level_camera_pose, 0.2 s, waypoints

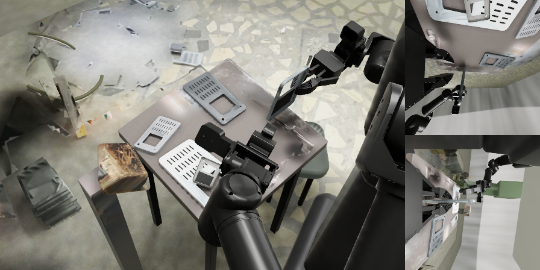R 250 761 731, -76 0 -65, -64 -12 76, 8. L 155 771 579, 32 53 78, 41 -82 39, 31. Camera 873, 0 80 60, 100 0 0
R562690433424500435436488576008 L539693395532553578541418539031

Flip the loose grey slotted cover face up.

R562690434423500436445450567000 L539693395532553578540417539030
